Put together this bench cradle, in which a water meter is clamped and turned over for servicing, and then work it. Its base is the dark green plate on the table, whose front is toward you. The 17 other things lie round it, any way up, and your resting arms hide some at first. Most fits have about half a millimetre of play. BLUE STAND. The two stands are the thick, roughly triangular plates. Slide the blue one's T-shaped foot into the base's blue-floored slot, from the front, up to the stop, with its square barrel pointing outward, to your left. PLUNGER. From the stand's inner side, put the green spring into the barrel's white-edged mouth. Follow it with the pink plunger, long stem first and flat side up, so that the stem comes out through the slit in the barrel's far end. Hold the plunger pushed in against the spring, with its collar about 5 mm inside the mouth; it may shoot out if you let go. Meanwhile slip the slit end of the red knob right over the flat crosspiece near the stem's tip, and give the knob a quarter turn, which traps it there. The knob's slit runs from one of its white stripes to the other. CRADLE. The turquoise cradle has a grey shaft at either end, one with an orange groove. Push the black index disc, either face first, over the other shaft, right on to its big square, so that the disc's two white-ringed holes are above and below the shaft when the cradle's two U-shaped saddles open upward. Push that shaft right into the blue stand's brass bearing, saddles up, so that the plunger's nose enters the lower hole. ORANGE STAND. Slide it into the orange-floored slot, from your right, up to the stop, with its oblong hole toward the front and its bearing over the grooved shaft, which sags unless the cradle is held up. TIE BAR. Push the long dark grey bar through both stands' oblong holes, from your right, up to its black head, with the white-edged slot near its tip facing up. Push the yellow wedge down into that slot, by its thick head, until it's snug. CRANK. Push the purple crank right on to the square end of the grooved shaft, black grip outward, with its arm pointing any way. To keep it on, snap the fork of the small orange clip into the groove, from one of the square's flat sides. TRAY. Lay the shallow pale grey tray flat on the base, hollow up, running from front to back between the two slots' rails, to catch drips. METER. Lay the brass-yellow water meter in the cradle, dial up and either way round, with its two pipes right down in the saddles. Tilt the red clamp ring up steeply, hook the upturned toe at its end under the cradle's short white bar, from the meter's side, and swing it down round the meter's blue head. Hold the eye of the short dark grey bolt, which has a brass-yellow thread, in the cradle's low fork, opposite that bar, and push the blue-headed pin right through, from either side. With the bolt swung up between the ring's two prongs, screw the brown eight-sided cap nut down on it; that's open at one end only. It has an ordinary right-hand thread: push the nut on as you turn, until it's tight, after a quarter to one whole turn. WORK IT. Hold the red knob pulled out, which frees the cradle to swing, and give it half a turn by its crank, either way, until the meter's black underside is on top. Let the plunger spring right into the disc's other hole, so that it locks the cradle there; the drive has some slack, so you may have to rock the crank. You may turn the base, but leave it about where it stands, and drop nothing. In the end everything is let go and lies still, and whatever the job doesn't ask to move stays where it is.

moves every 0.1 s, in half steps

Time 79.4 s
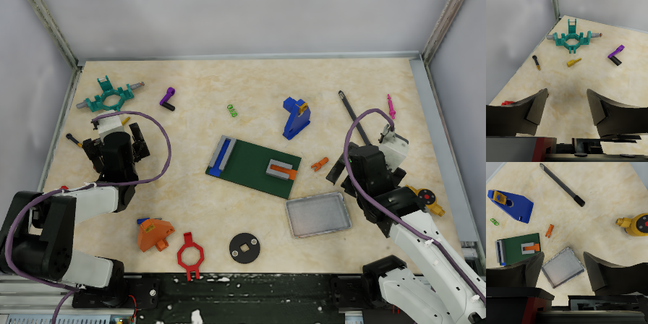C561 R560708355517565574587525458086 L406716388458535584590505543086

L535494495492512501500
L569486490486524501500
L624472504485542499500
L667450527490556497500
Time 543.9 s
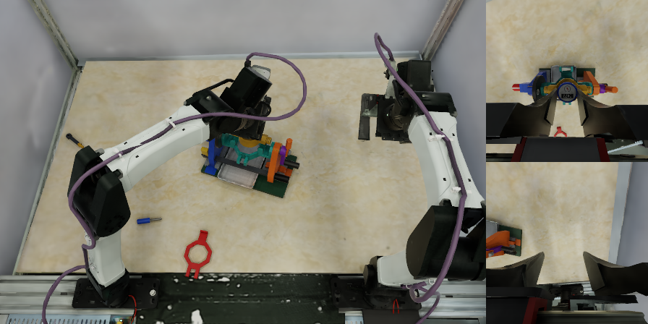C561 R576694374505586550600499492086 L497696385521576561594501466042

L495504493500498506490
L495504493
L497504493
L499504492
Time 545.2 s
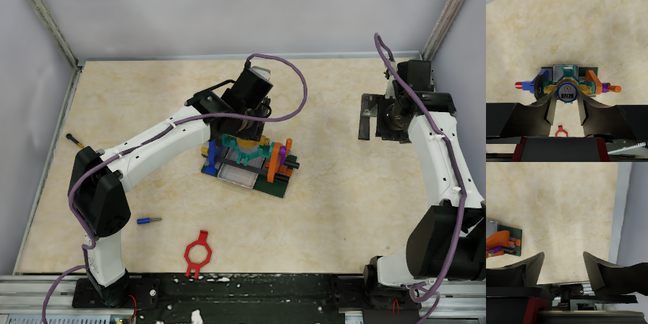C561 R576694374505586550600499492086 L496696385518577561594504467042

hold
L503506503501498497490
L508510503
L506514504
L508518503
L506524504
L505530502
L502538499
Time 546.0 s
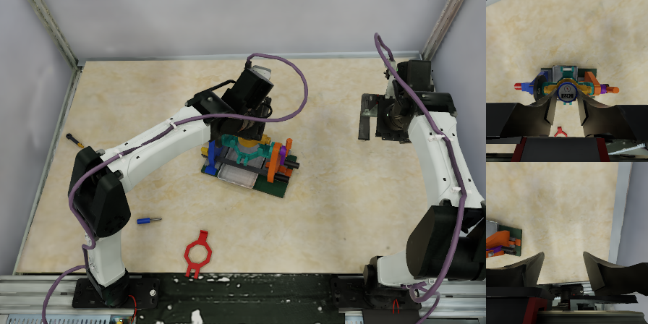C561 R576694374505586550600499492086 L497696385519576562594503467042

L499542496
L496542495
L497530499
L500520500
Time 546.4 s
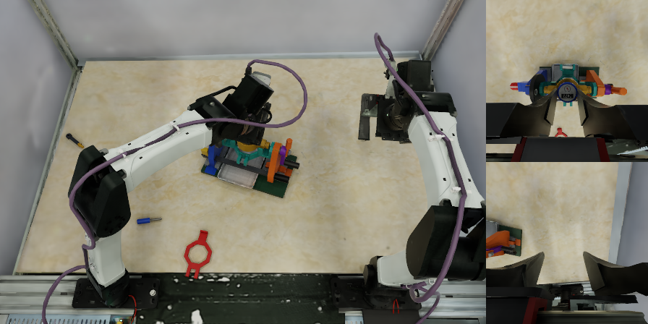C561 R576694374505586550600499492086 L497700384518577561594504467042

L500514500
L500514500
L500514500
L500514500
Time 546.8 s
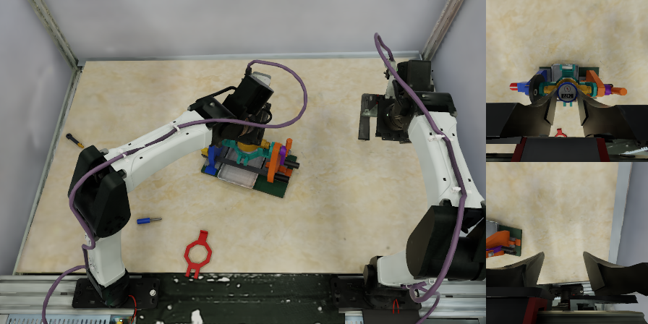C561 R576694374505586550600499492086 L497701384518577562594504467042

L500512500
L500506500
hold
hold
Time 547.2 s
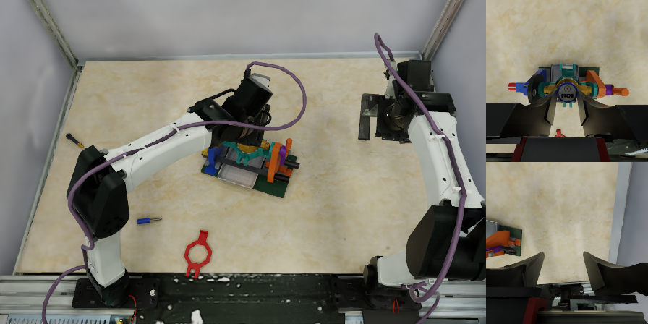C561 R576694374505586550600499492086 L496702384519576562595503468042

hold
hold
L500502500498500501514
L500502500500500500512
L500502500500500500512
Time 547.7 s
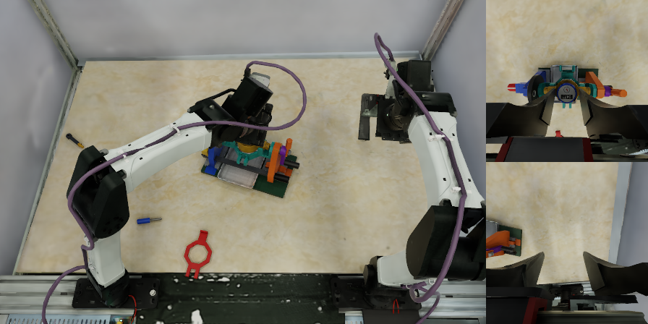C561 R576694374505586550600499492086 L497701385520575563595502468053

L497506497
L493510492495502504500
L492514490494502507500
L492512490494502507500
R469490480493506509500 L492512490494502507500
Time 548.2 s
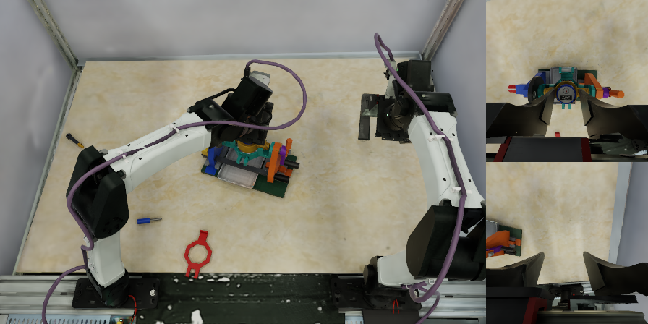C561 R576694374505586550600500492086 L497700385520574564595502468053

R439478459486512518500 L493512492494502507500
R391476446478514526500 L481494469492500507500
R357472442477516530500 L470474445488500509500
R341476444479516529500 L439446438487496511500
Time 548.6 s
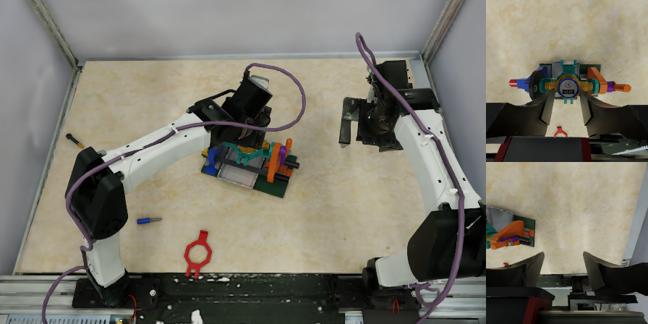C561 R560694368496591542599509490086 L494701381517578560595505468053

R340486442476516526500 L413422437489492511500
R344496440474518523500 L377414447488486509500
R347500441473518519500 L353420452487482510500
R347508437473520515500 L336432454482478509508
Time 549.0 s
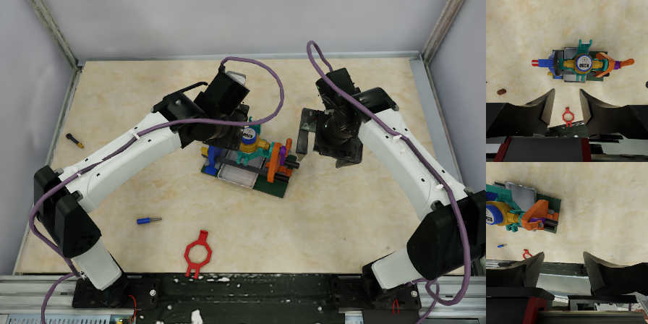C561 R534695359487594530598517489086 L479686373512580558596506473054

R351510436472520511500 L330450448478478511508
R354512432472520506500 L334466436474482510514
R356512432473520502500 L338476425472484511509
R360516426474518499500 L342482418469488510514
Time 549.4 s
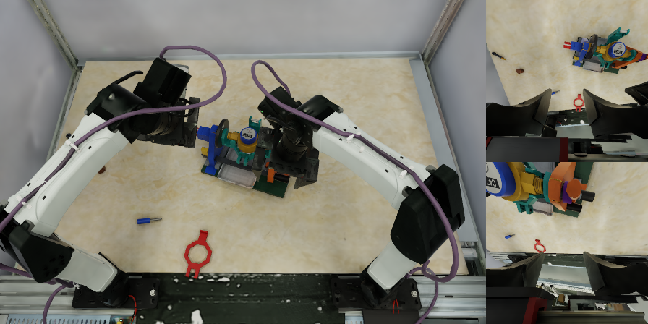C561 R510700348485597517597518485086 L453676366503584554599506486070

R363518422474518495500 L346484414469490508509
R367522416477518492500 L351484410469492503515
R371524415479518489500 L357486407470492501509
R375530409480516486500 L369486411473492497506
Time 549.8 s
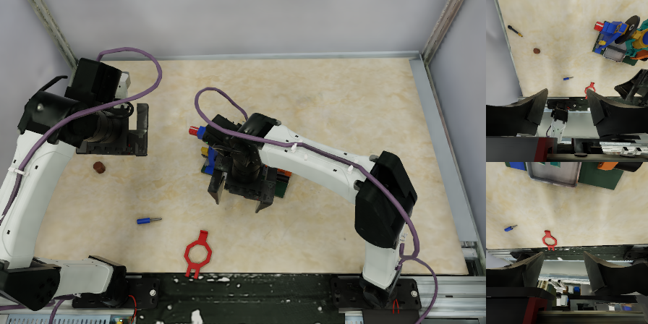C561 R487706336489599507597512482086 L428671354496588547600505499085

R378534408481516484500 L384486416477492496500
R388538415485512484500 L412488440483490496500
R398540419488510485500 L434486461492488495500
R431538437490506487500 L468488483496496495500
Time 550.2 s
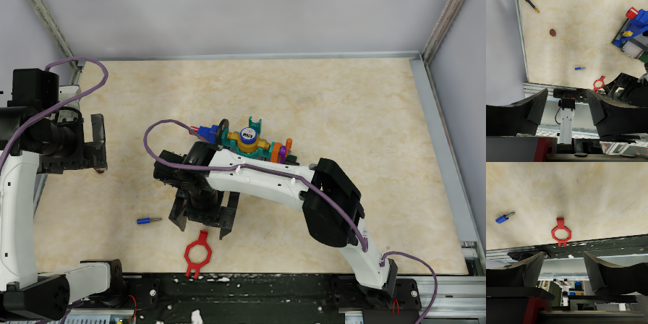C561 R467715323494600501598506480086 L411669344491591541599505511085

R457534455493502488500 L490492495498502494500
R486516475496502491500 L503494503498508494500
R499500487497504493500 L505494507500508496500
R505486492 L505494507500506496500
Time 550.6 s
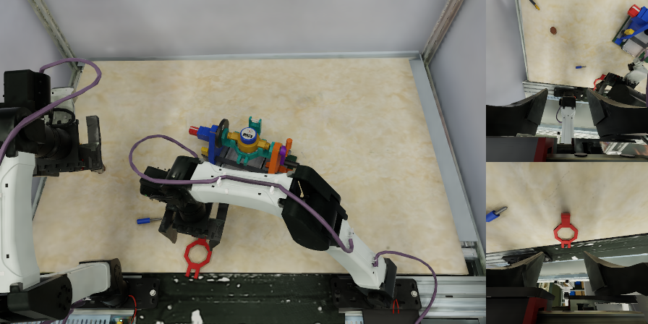C561 R463720319498600499598502480086 L410668343492591540599504510085

R504484494 L503494507
R506484493 L503496507
R506484493 L500500506
R506488493 L501504504
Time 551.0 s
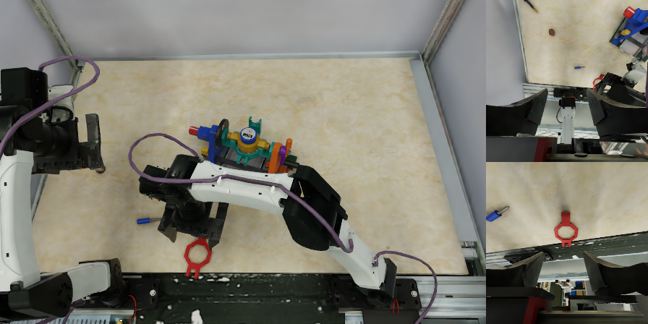C561 R463719319498600499598502479086 L411668344494591541600502509085

R506492493
R504498494
hold
hold
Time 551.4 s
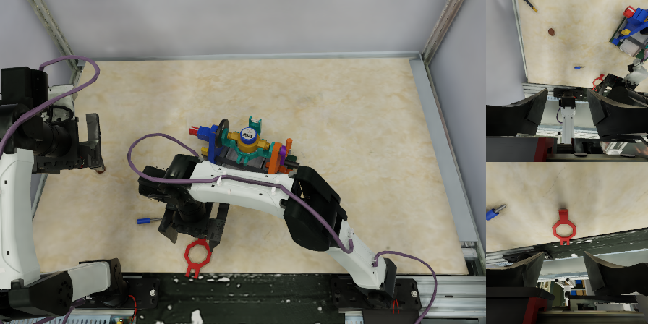C561 R464718318499600498598500479086 L411668344495591540600502509085

hold
hold
hold
hold
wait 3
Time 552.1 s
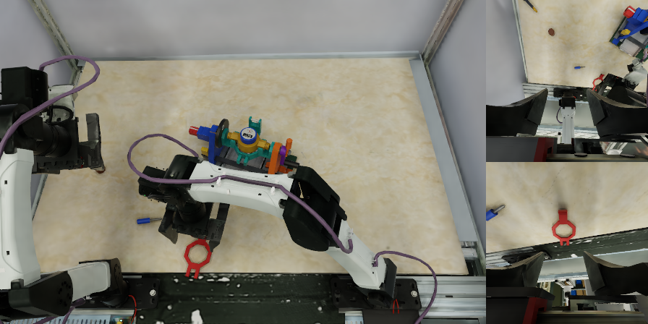C561 R464718318500600498598500479086 L411668344495591540600502509085

R497520525504496505480
R495540547505494509480
R494542550505494509486
R503558552505496502477
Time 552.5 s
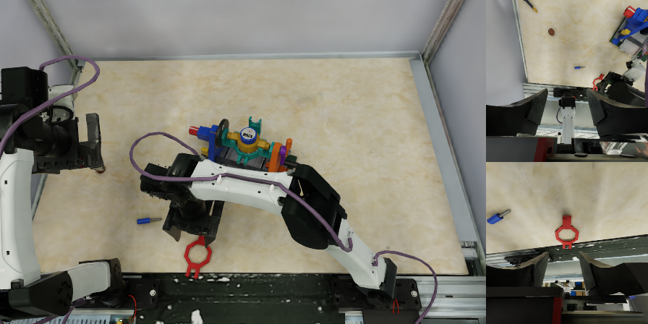C561 R463721322497600499598503479063 L411668344495591540600502509085

R510560548504498500478
R514560542504498499484
R515550533
R510544526
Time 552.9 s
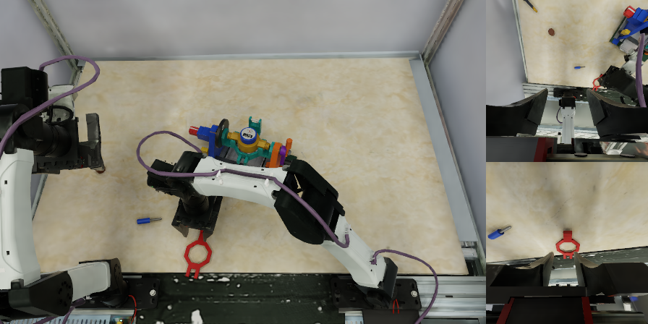C561 R463727326497600500598503479044 L411668344495591540600502509085

R510542520504498499500
R511542513
R513538510
R514534509502498495500
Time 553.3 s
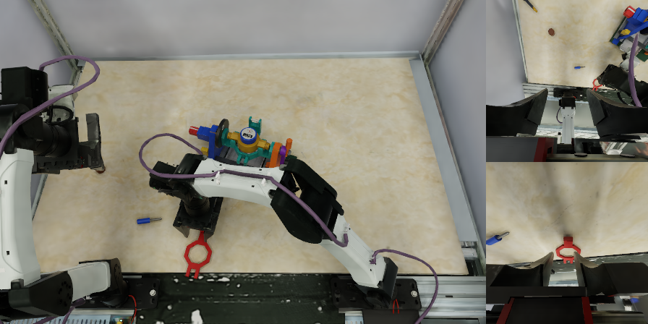C561 R463731327497600500598503479044 L411668344495591540600502509085

R517532511502498495500
R518532508502498493500
R520534507502498493500
R520532507502498493500
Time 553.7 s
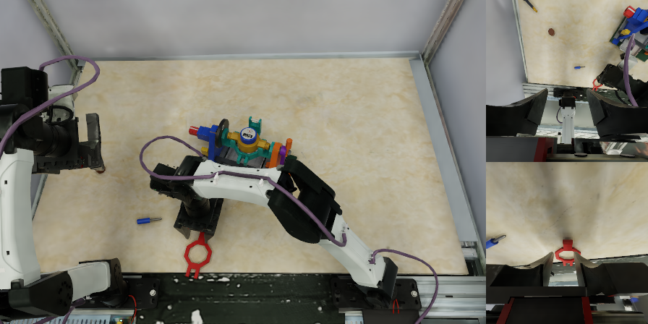C561 R464733327498600499598502479044 L411668344495591540600502509085

R520526507502498495500
R519522510
R517518511
R515514511
